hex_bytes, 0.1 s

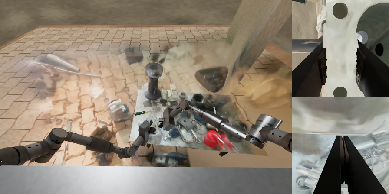R 112 859 461, -40 92 0, 8 4 100, 0. L 36 817 456, 40 42 81, -6 90 -44, 24. Base. Camera 919, 0 74 67, 100 0 0

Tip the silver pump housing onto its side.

8067FC809800800800FFF8137FA7FA82B8097D4341800800800
